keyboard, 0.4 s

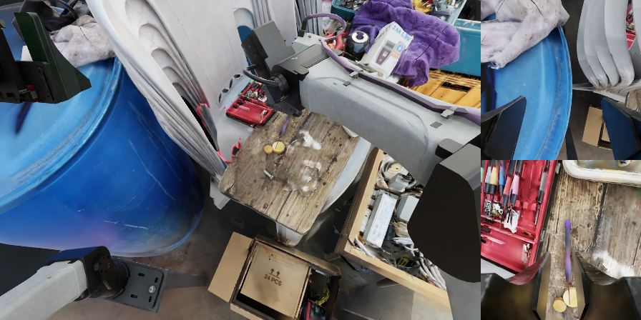R 66 476 385, 23 73 65, 90 10 -43, 26. L -313 254 282, 16 57 80, 98 0 -19, 87. Camera 558, -9 89 44, 99 10 0

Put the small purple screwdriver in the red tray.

R> f9 s2 k1 l1
